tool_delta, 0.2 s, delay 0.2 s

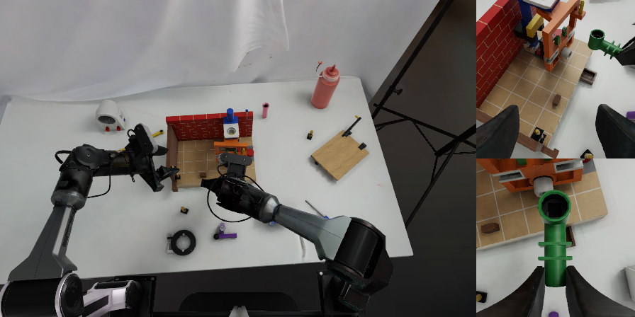R -23 790 283, -4 91 40, 98 11 -16, 17. L -190 699 320, 61 72 35, 51 -1 -86, 61. Camera 940, -1 91 42, 100 1 0

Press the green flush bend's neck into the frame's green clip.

R518491505498510487483 L500500500500500500501
